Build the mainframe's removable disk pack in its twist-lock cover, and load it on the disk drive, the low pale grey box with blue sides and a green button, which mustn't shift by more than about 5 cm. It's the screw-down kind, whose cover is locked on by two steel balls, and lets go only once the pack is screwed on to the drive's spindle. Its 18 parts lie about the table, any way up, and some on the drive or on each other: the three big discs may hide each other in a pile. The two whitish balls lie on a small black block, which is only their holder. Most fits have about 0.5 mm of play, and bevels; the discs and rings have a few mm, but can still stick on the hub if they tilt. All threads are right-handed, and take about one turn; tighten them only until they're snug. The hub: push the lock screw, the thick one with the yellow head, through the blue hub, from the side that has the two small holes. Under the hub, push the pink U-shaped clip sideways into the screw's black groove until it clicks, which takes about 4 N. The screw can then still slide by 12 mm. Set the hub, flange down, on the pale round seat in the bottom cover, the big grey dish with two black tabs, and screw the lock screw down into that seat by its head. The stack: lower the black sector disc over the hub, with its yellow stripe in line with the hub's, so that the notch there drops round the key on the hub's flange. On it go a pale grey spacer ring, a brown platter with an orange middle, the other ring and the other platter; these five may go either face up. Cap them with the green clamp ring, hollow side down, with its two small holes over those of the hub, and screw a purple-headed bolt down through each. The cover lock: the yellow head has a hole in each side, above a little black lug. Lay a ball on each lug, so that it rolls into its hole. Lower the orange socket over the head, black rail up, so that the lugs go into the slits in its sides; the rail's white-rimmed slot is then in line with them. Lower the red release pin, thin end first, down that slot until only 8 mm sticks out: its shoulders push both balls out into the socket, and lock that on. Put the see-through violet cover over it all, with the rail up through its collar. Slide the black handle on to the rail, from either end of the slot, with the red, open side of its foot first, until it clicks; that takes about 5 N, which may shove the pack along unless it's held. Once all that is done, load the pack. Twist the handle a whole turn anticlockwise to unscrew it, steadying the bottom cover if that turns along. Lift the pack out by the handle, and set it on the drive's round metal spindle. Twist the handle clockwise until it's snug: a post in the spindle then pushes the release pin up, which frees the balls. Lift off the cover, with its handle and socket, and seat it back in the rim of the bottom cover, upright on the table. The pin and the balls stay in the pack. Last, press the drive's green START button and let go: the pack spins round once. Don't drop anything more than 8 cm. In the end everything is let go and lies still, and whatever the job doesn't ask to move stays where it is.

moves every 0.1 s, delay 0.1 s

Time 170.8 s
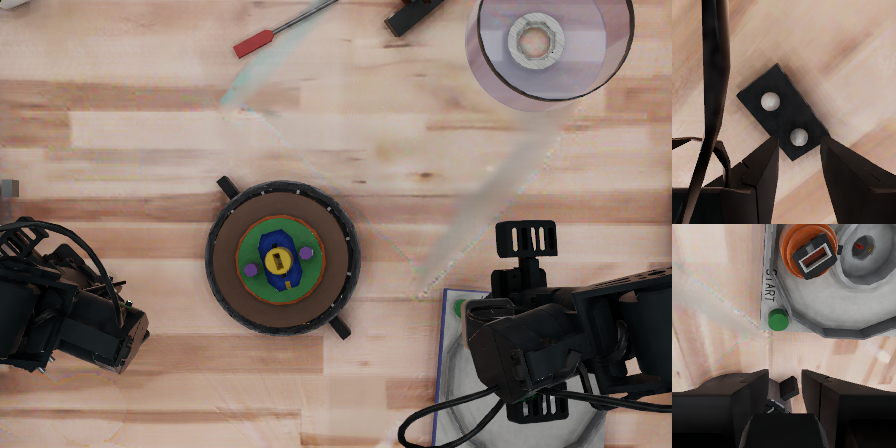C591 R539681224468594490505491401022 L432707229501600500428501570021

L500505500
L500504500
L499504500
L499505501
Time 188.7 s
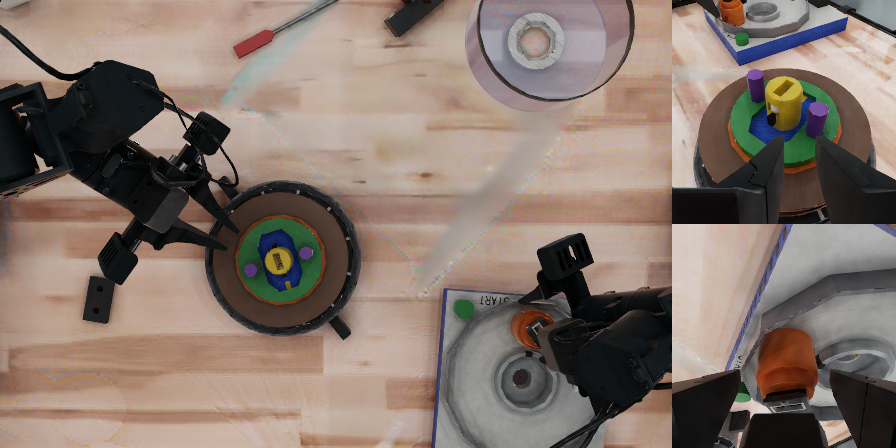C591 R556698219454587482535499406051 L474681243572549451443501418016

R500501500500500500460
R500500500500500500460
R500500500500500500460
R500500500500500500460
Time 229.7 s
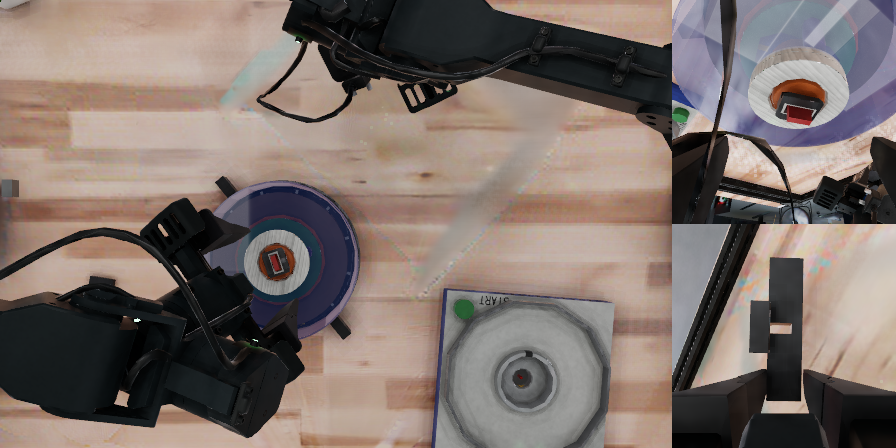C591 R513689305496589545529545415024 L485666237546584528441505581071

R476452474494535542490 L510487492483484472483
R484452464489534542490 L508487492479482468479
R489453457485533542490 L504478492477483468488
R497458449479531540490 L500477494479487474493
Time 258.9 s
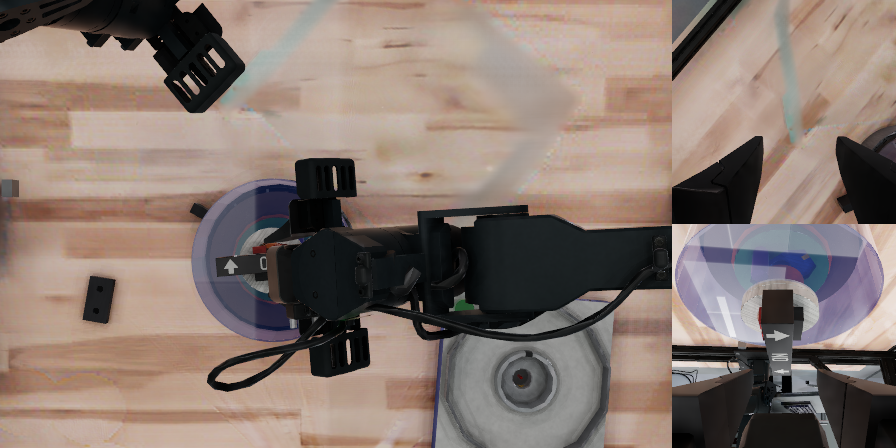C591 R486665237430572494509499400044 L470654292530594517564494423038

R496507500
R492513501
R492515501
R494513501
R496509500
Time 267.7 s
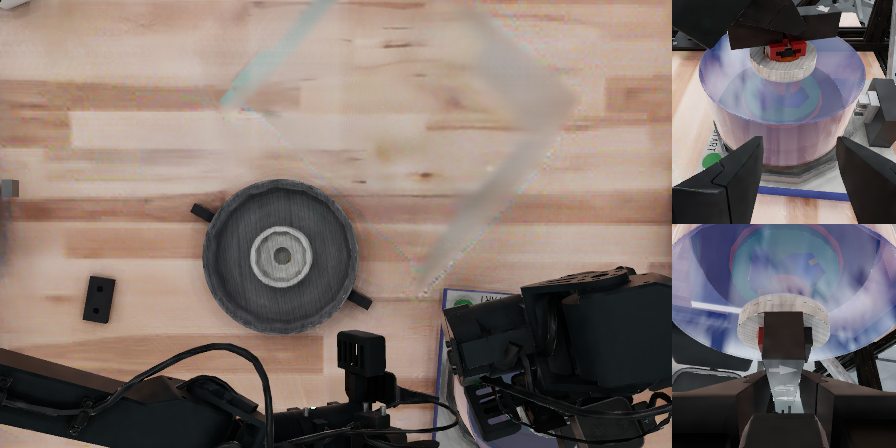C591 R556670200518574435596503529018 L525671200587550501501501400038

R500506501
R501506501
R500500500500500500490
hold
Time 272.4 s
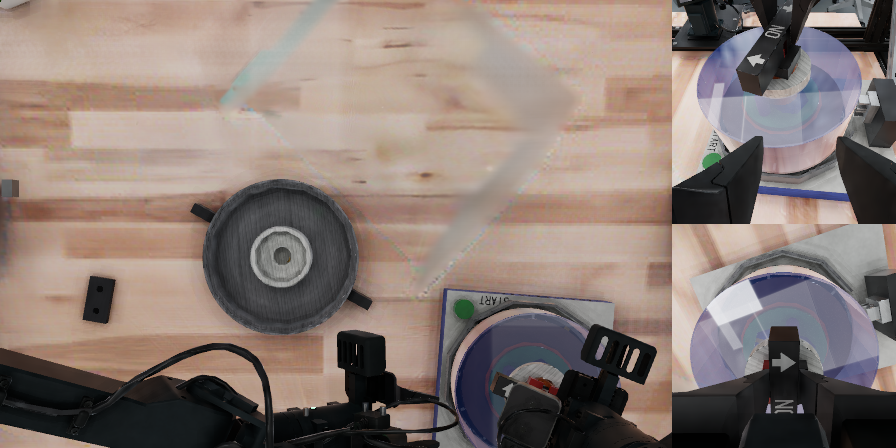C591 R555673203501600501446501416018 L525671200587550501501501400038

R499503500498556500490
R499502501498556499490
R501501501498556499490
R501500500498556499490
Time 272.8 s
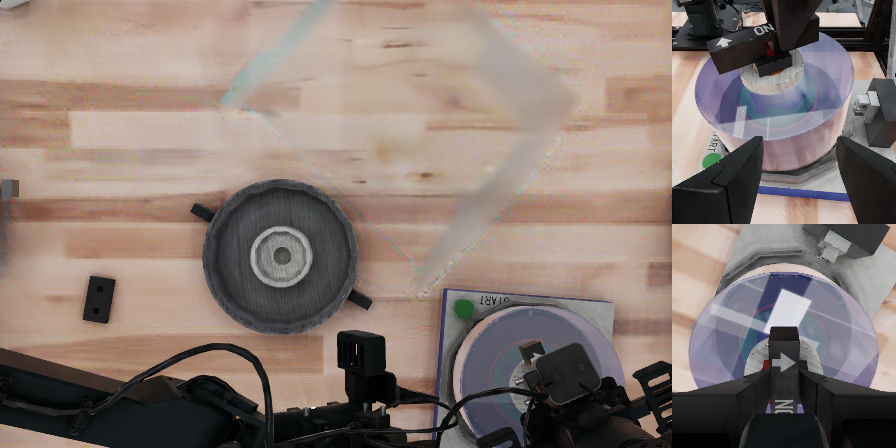C591 R555673203500600500402500479018 L525671200587550501501501400038

R500500501499556499490
R500500501499556499490
R500499500498556500490
R500501500498556500490
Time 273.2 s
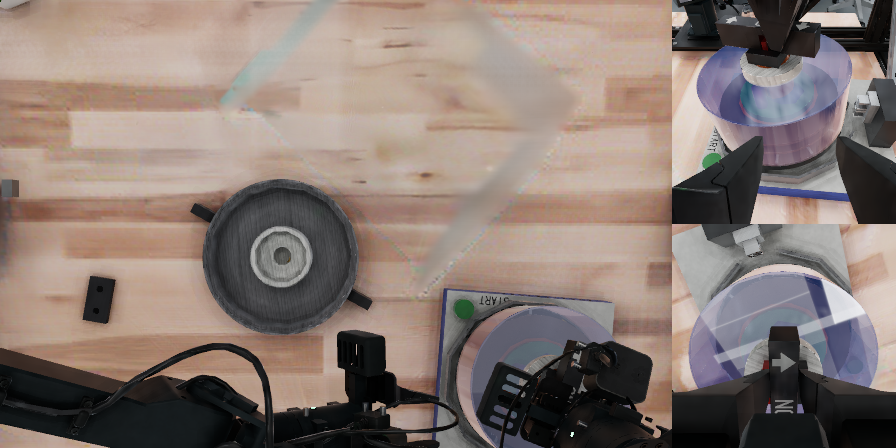C591 R554673203500600501416500554018 L525671200587550501501501400038

R500501500499533500490
R500501500500511500490
hold
hold
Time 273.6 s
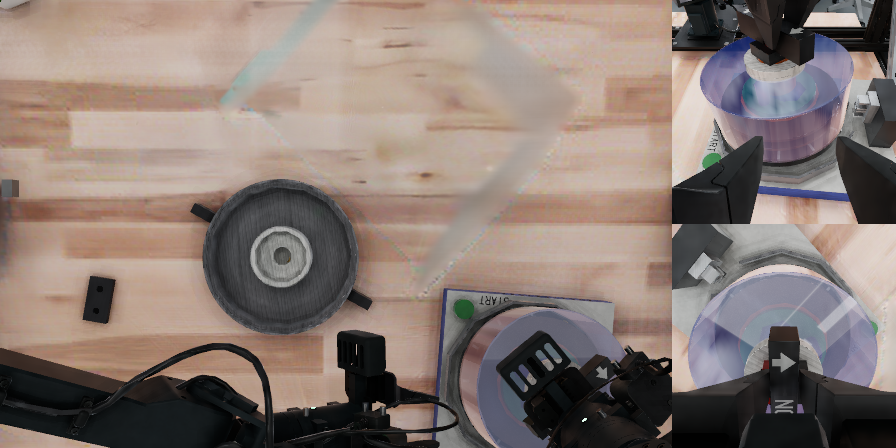C591 R554674203500600501435499576018 L525671200587550501501501400038

hold
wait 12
R500500500500500500523
R500500500500500500523
R500500500500500500519
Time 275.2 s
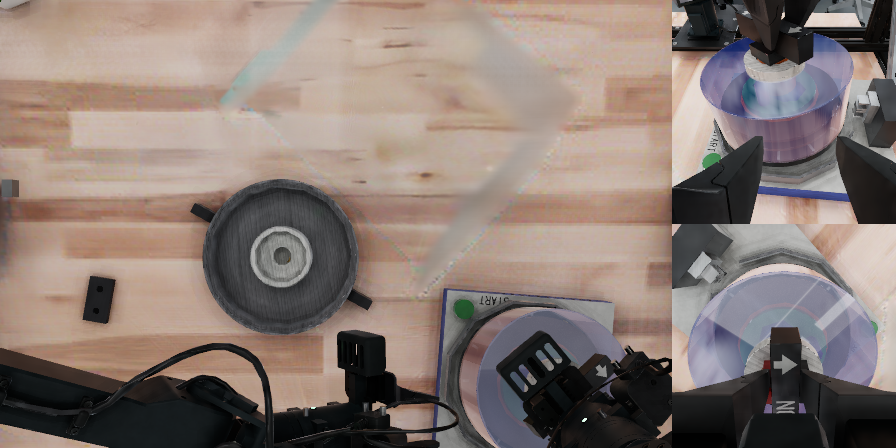C591 R555674203500600501435499576037 L525671200587550501501501400038

hold
hold
hold
hold
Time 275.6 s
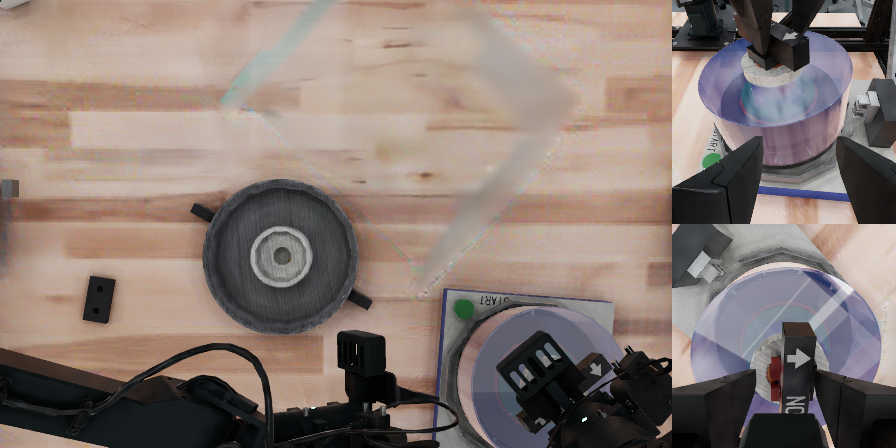C591 R555674203500600501435499576040 L525671200587550501501501400038

R500494500
R500488500
R500485500
R501485500
R501491500
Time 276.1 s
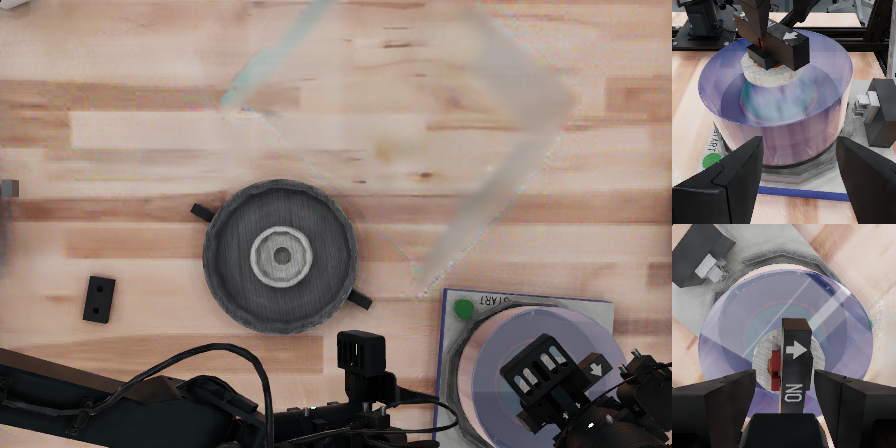C591 R554668203500600501435499576040 L525671200587550501501501400038

R500497501
R500500500501455501500
R500501500503410501500
R500500500504386501500
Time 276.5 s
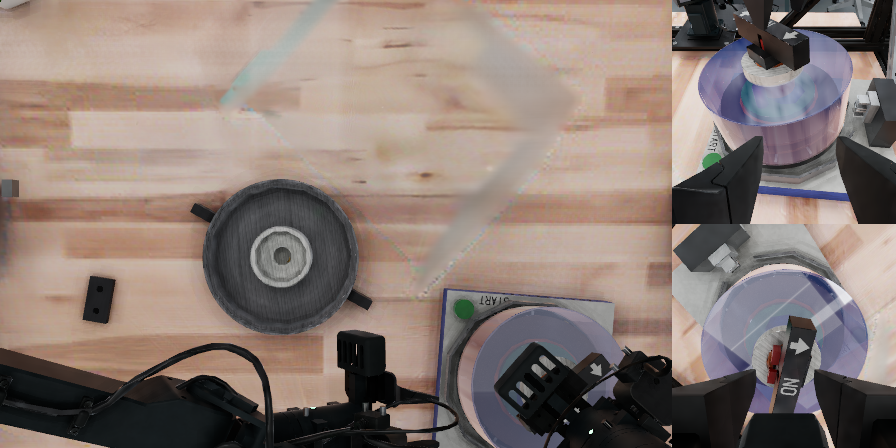C591 R554668203499600501404499527040 L525671200587550501501501400038

R500500500504388501500
R500500500504388501500
R501500500504388501500
R501501500504388501500
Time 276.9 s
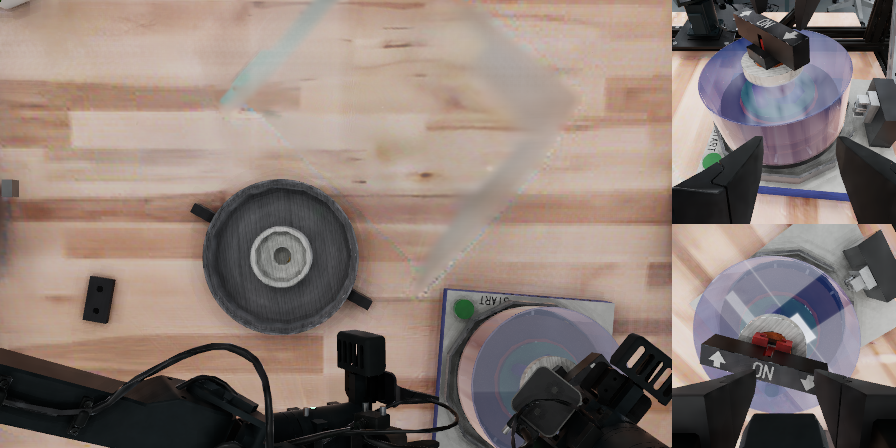C591 R555668204500600500473500404040 L525671200587550501501501400038

R500500500504388502500
R500501500503432501500
R500500500501477500500
R500504500
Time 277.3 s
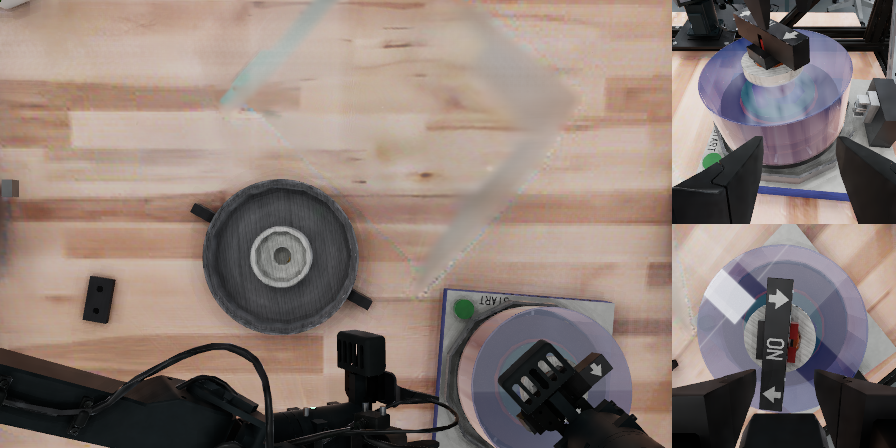C591 R555668204500600501564500424040 L525671200587550501501501400038

R500508499
R501511499
R500511500
R500510500
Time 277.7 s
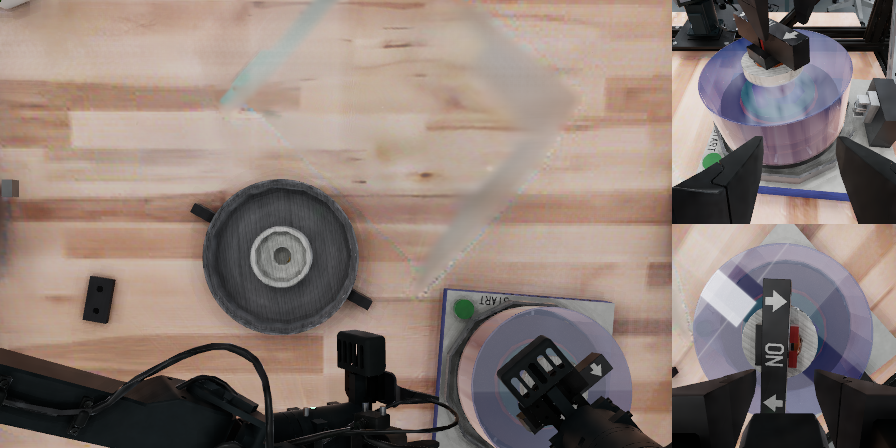C591 R555671204501600501565500424040 L525671200587550501501501400038

R500510500
R500506500500500500461
R500502500500500500461
R500500500500500500474
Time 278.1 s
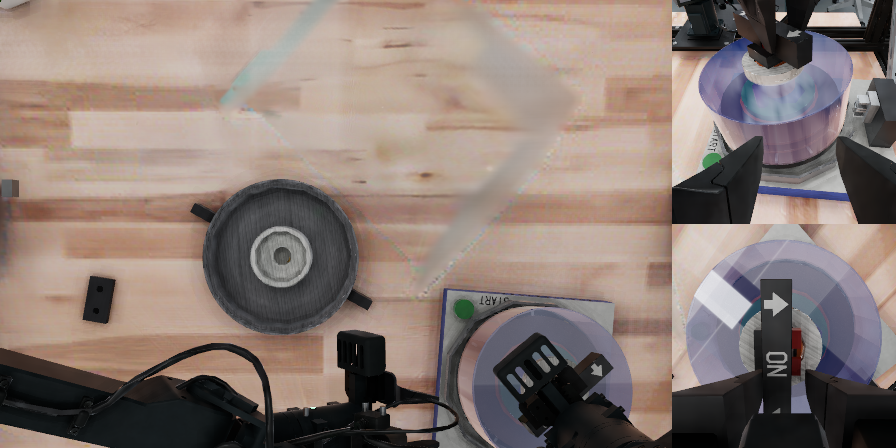C591 R555674204500600501565500424018 L525671200587550501501501400038

R500500499500500500484
R500500500500500500484
R500499500500501500484
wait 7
R500500500499516500490
R500502500499533500490
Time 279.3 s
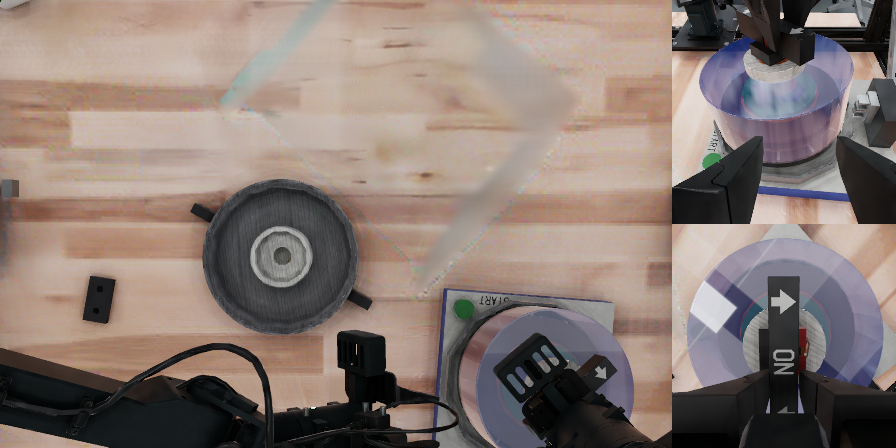C591 R555674204501600501560500420018 L525671200587550501501501400038

R500503500499542500490
R500503500499542499490
R501502500498541499490
R500501501499541499490
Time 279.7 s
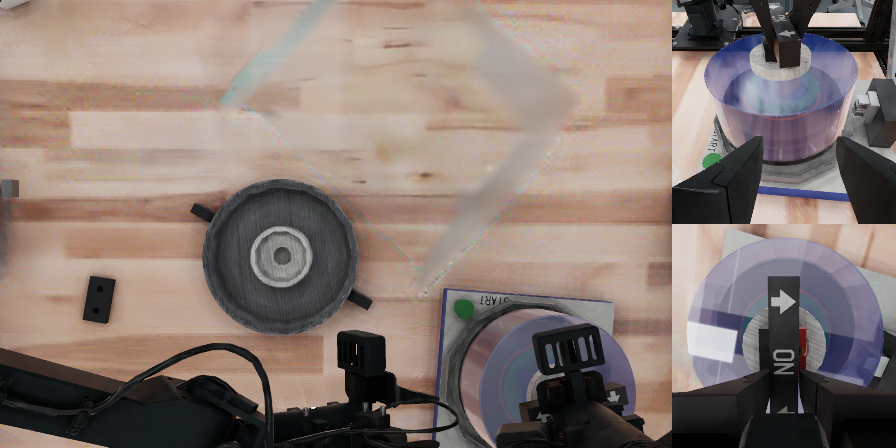C591 R555674203500600501505501400018 L525671200587550501501501400038

R500500500499529499490
R500500500500518500490
R501500500500512500490
R500499500500512500490
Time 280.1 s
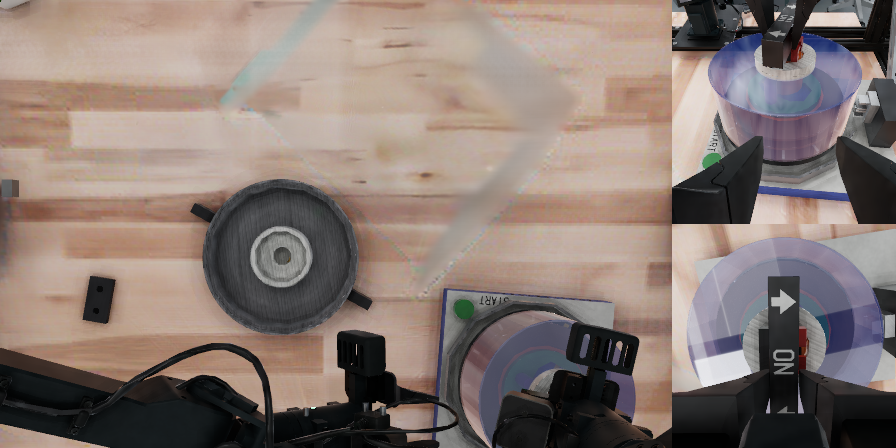C591 R555674203500600501473501404018 L525671200587550501501501400038

R500500501500512500490
R500502500499512500490
R500503500499512500490
R500502501500512500490
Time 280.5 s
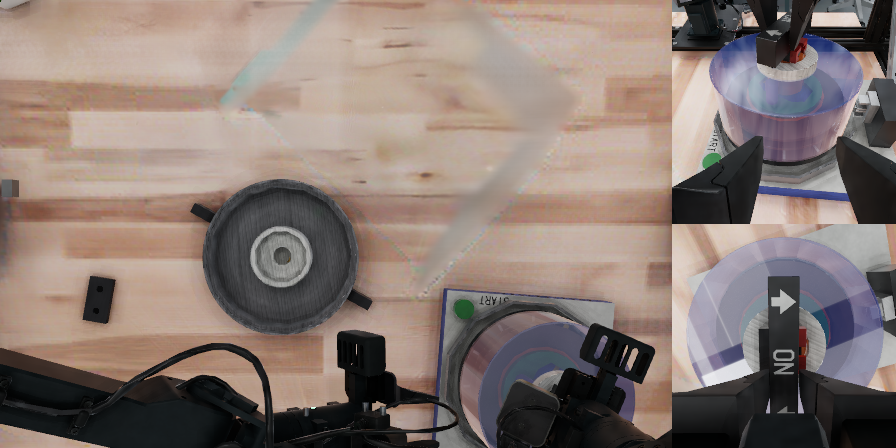C591 R555674203500600500458500409018 L525671200587550501501501400038

R501501500500512499490
R500501500500512499490
R500500500500512500490
R500500501500512500490
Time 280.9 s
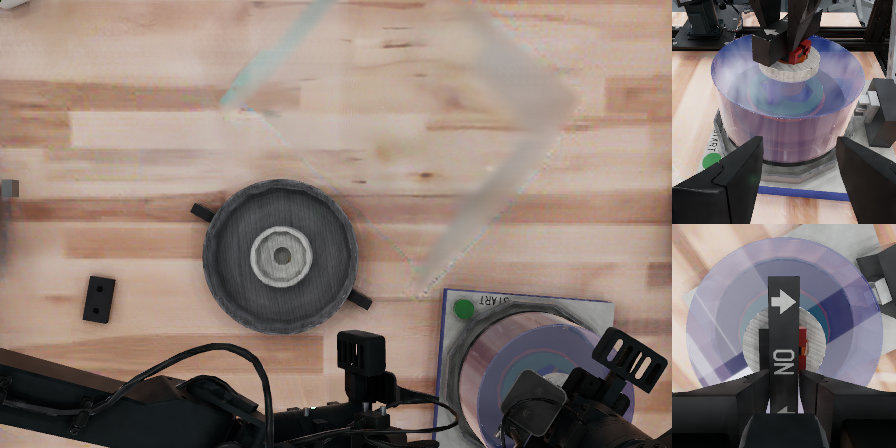C591 R555674203500600501443501418018 L525671200587550501501501400038

R501500501500512500490
R500500500499512500490
R501501500499511499490
R501500500499511499490
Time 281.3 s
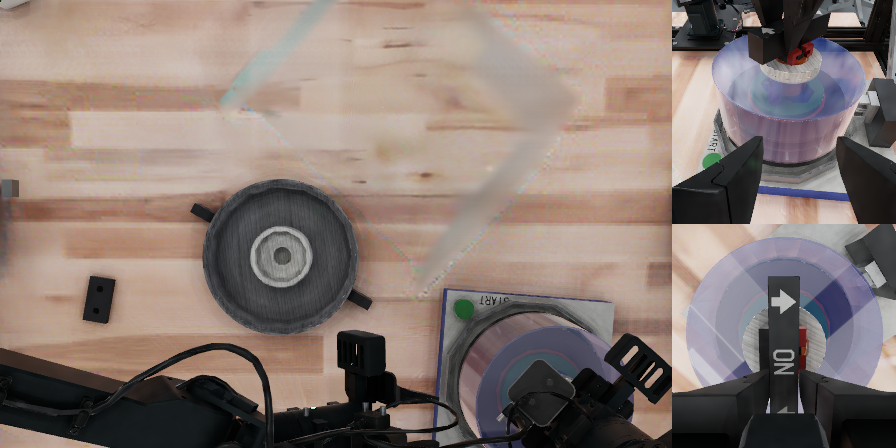C591 R555674203500600501431501428018 L525671200587550501501501400038

R500500500500512500490
R500502500500512500490
R500502500500507500490
hold
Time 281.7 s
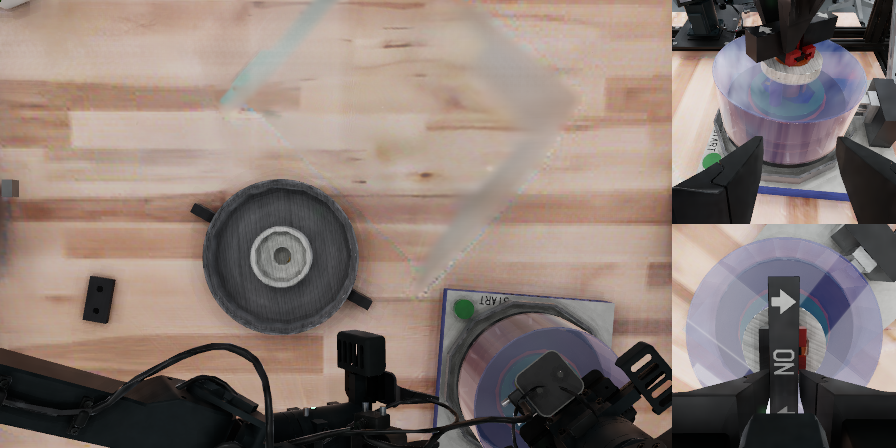C591 R555674203500600501420500439018 L525671200587550501501501400038

hold
R501500500
R500500500
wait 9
R501500500500505500490
R500500500499510500490
R500499500499513500490
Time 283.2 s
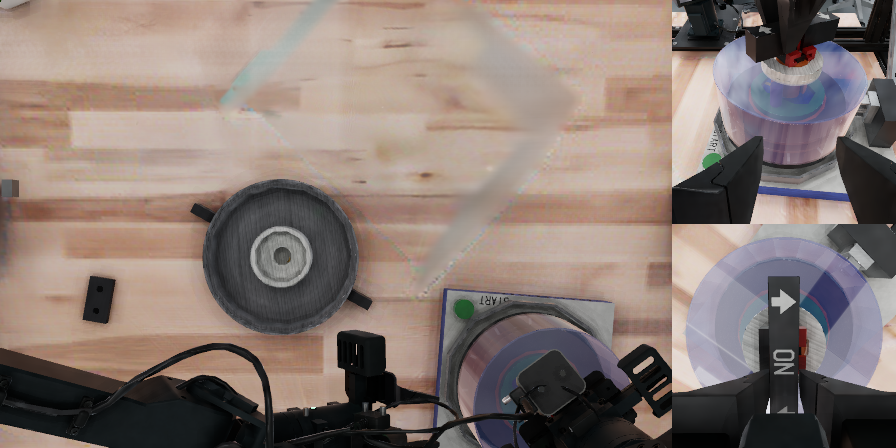C591 R555674203500600501417501444018 L525671200587550501501501400038

R501500500500513500490
R501499500500513500490
R500499500499512500490
R500499500499512500490
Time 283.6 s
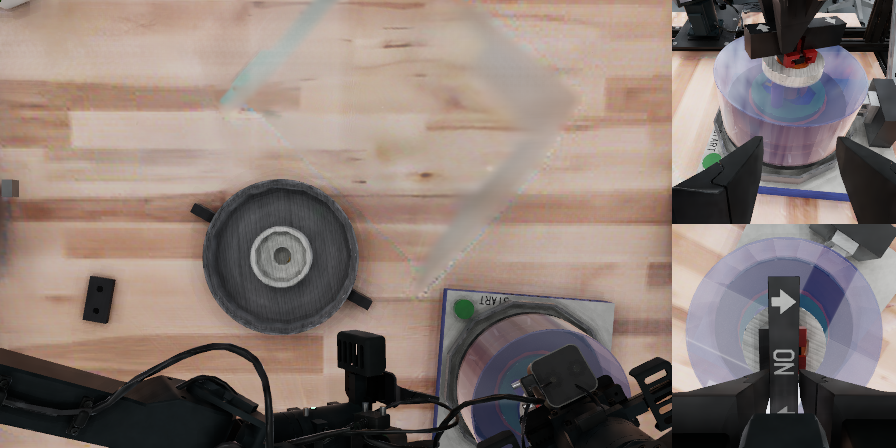C591 R555674203500600501409501459018 L525671200587550501501501400038

R500501500499513500490
R500501500499513500490
R500501500499512500490
R500501500500507500490
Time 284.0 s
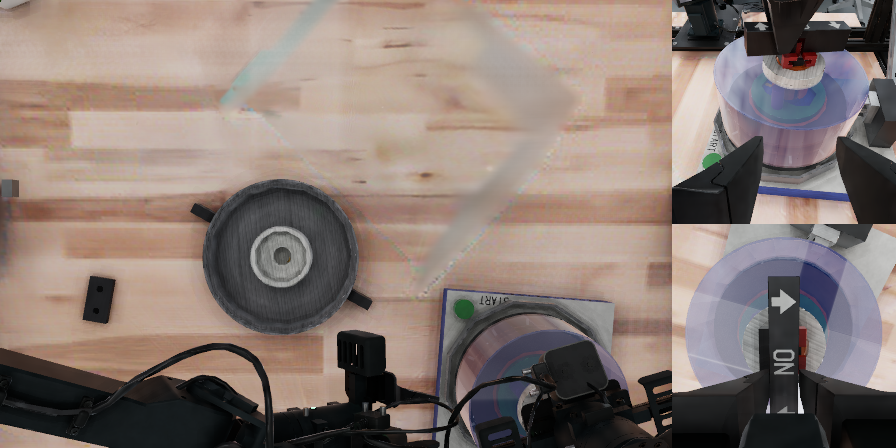C591 R555674203500600501403500476018 L525671200587550501501501400038

R501500500
hold
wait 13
R500500500500500500523
R500500501500500500523
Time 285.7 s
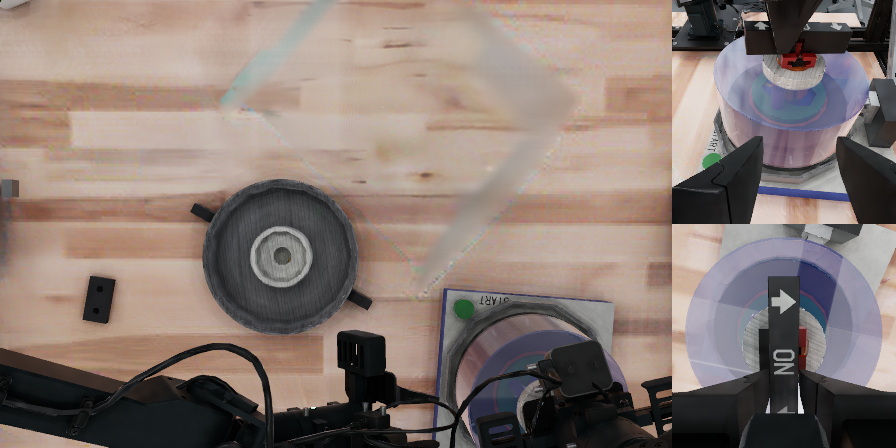C591 R555674203500600501402500478021 L525671200587550501501501400038

R500500500500500500519
hold
hold
hold
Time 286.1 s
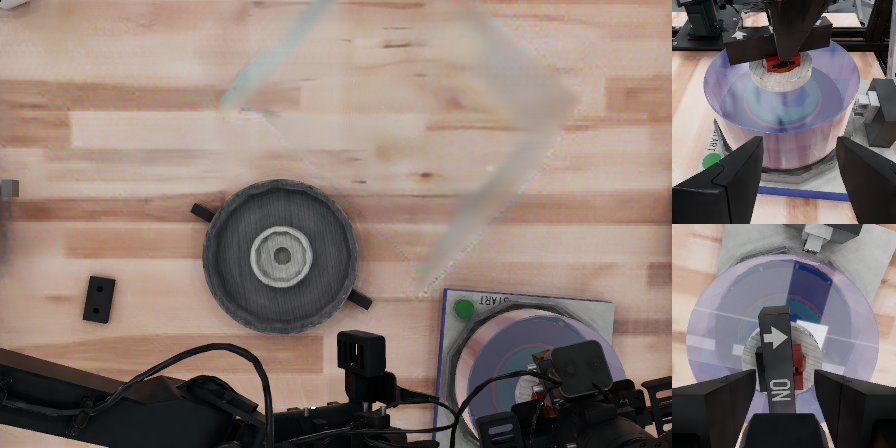C591 R555674203500600501402500478040 L525671200587550501501501400038

hold
R500494500
R500488500
R500485500
R500485501
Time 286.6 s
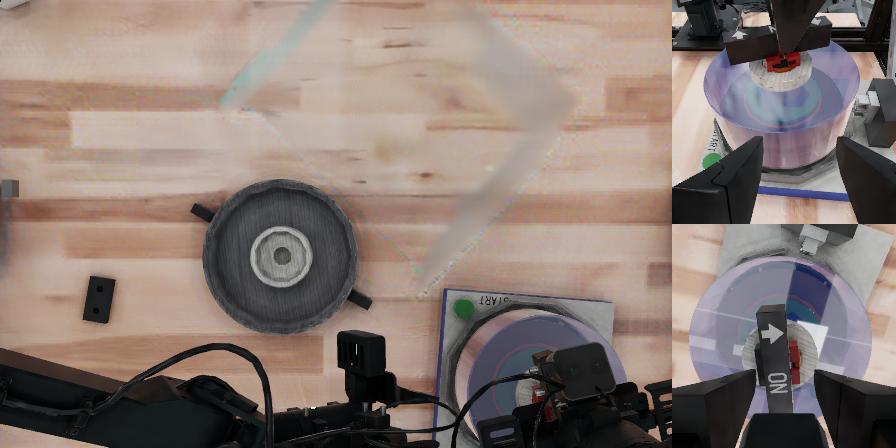C591 R555670203500600501402500478040 L525671200587550501501501400038

R500491500
R501496500
R501500500501455500500
R500501500503410501500
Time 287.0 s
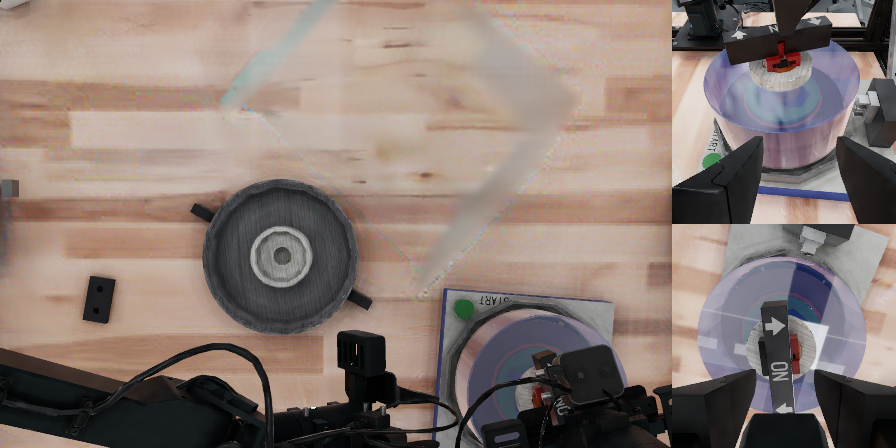C591 R555668203500600501407500463040 L525671200587550501501501400038

R500500500505387501500
R501500500505388502500
R501500500504388501500
R500501501505388501500
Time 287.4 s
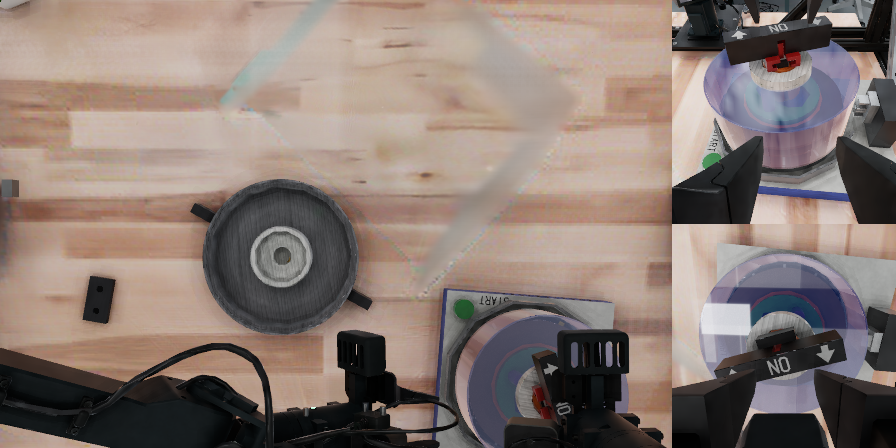C591 R555668203500600500540500408040 L525671200587550501501501400038

R500500500505388501500
R500500500505389501500
R500500500503433501500
R500500500501478500500
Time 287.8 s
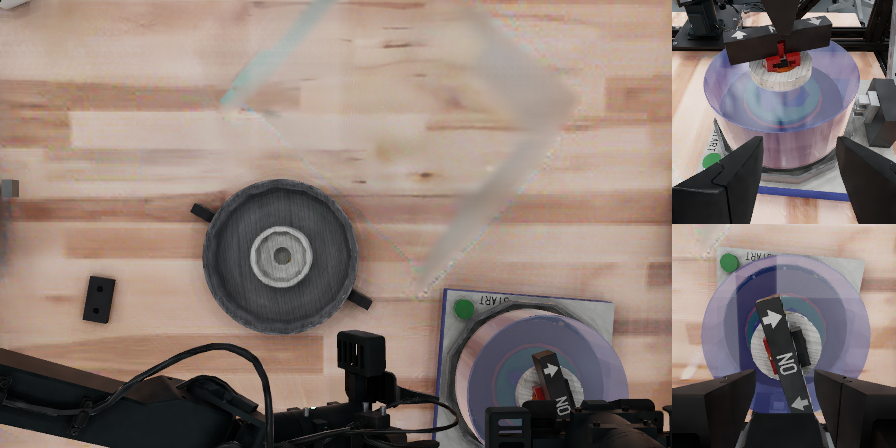C591 R555668204500600501597500526040 L525671200587550501501501400038

R500504500
R500508500
R501511500
R500510500
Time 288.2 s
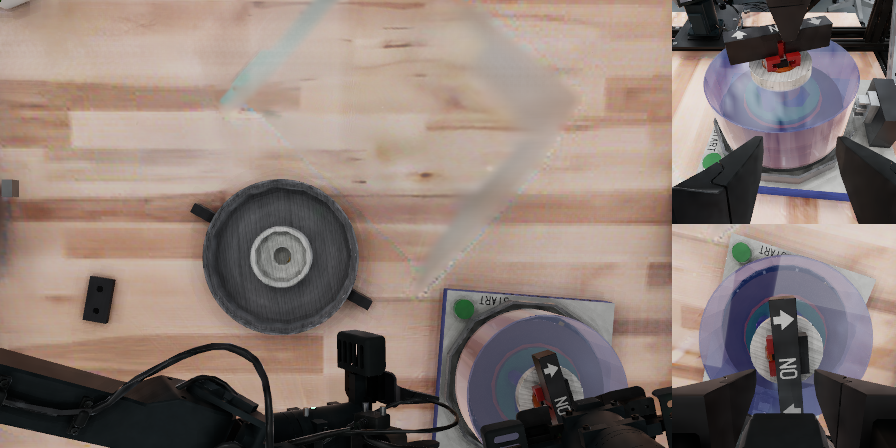C591 R555671204500600501598500521040 L525671200587550501501501400038

R500510500
R500510500
R500506500501499500461
R500501500500499500461
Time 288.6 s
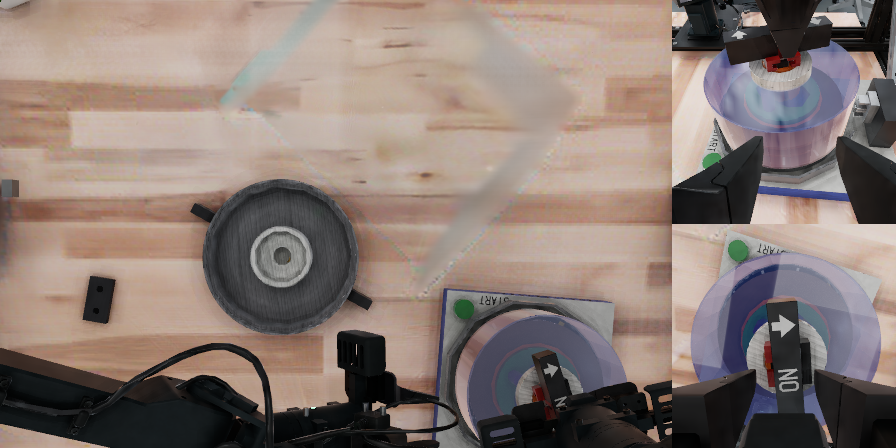C591 R555674204500600501598500521027 L525671200587550501501501400038

R500499500500500500474
R500501500500500500484
R500500500500500500484
R500500501500500500483
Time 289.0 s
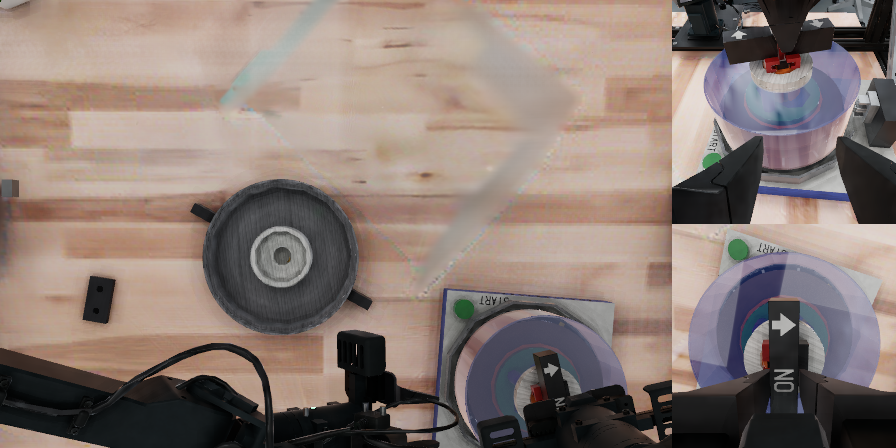C591 R555674204500600501598499522018 L525671200587550501501501400038

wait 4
R500500500499523500490
R500500500498545500490
R500500500498557500490
R500500500498556500490
R500501500498556500490
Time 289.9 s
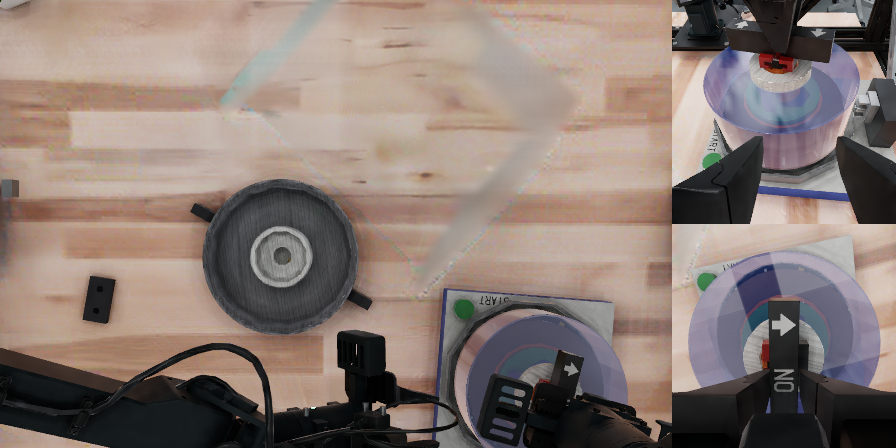C591 R555674204500600501589500455018 L525671200587550501501501400038

R499503500498556500490
R500503500498556499490
R500501500497556499490
R500500500497556500490
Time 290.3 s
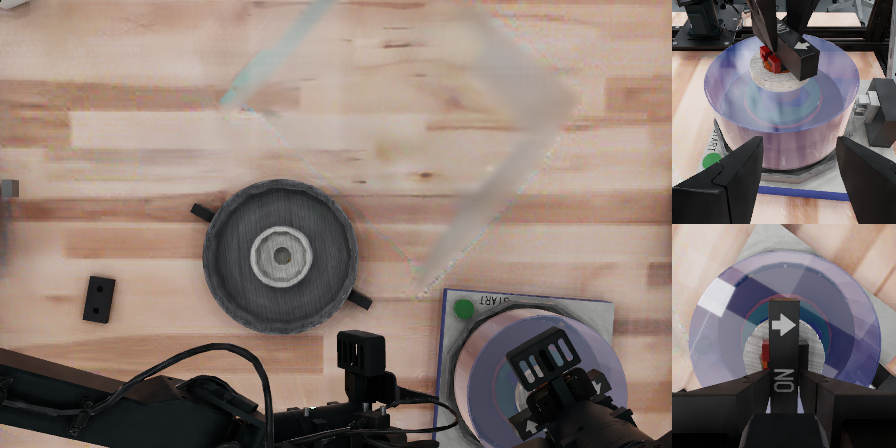C591 R555674203500600501532501405018 L525671200587550501501501400038

R501499499498556500490
R500499499499539499490
R500500500499521499490
R500500500500511500490
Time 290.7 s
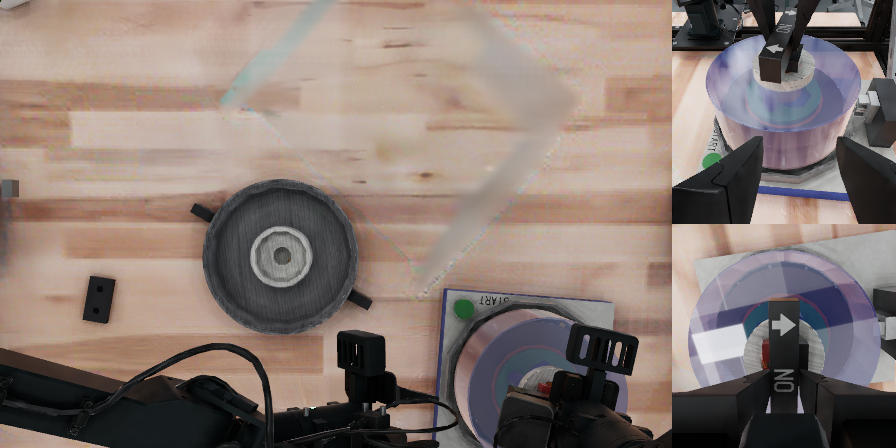C591 R555674203500600501477501403018 L525671200587550501501501400038

R500501500500511500490
R500502500499512500490
R500502500500512500490
R500501500500512500490
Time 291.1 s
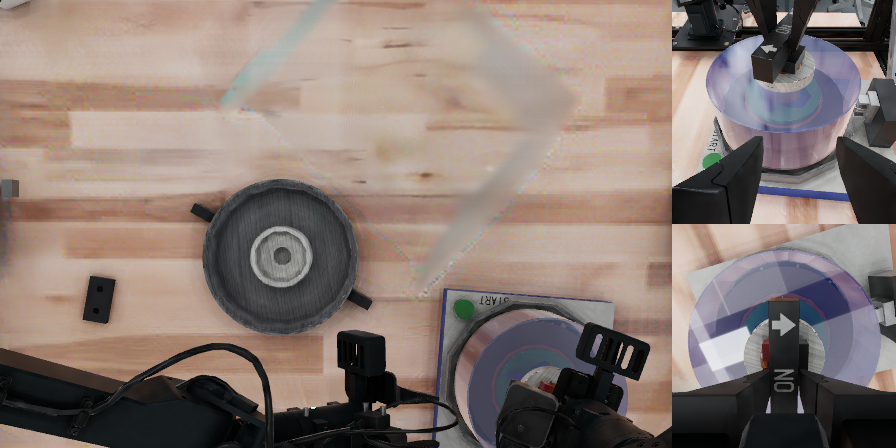C591 R555675203500600500462500408018 L525671200587550501501501400038

R500500500500500500490
R500500500500500500490
hold
hold
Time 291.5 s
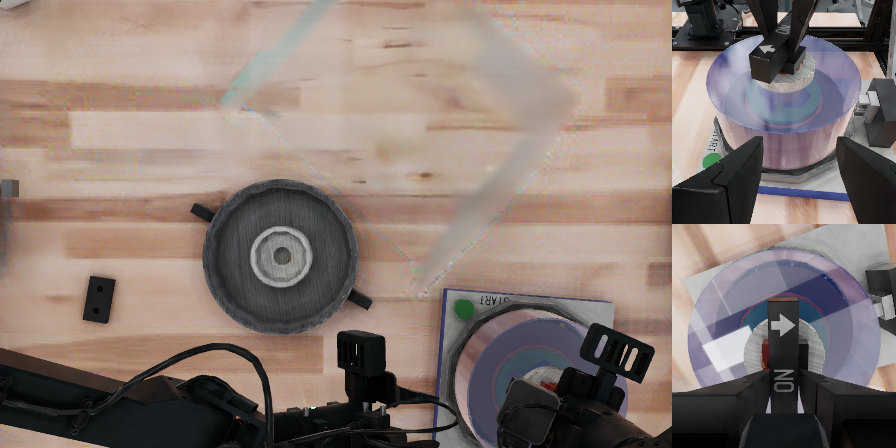C591 R555675203499600500457500410018 L525671200587550501501501400038

hold
hold
R500500500500500500514
R500500500500500500511
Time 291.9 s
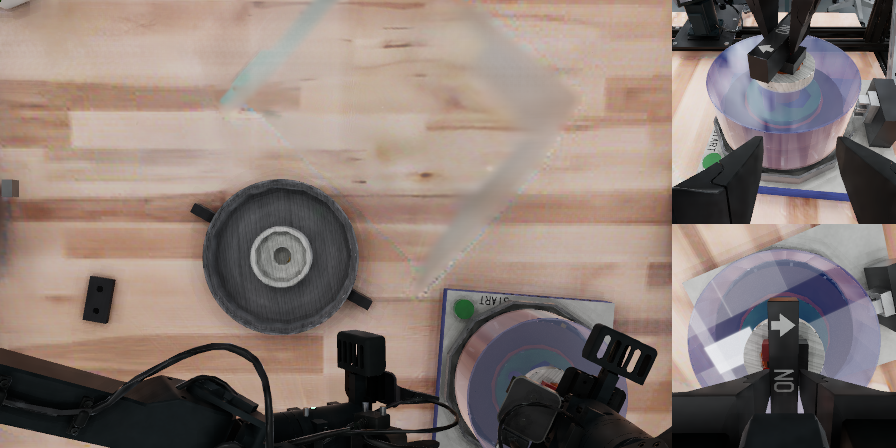C591 R555675203499600500458500409019 L525671200587550501501501400038

R500500500500500500509
hold
hold
hold
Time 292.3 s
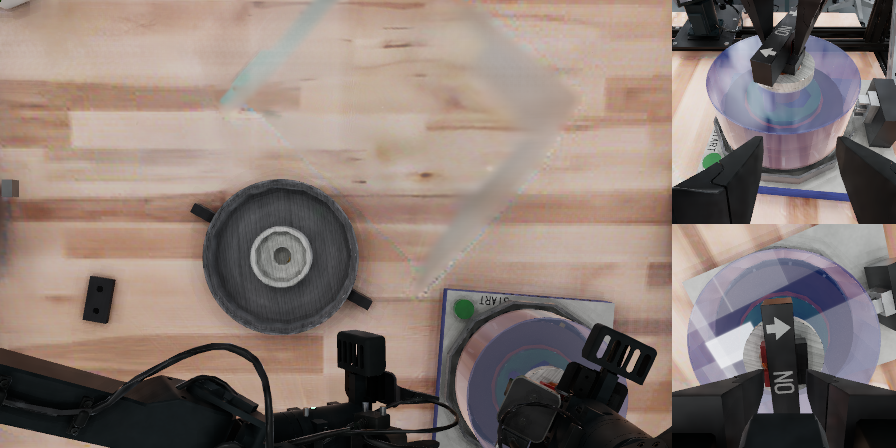C591 R555675203499600501458500409028 L525671200587550501501501400038

R499499500506500514500
R497499500513501528500
R497498501516502534500
R497497502516501534500
R497497502515501534500
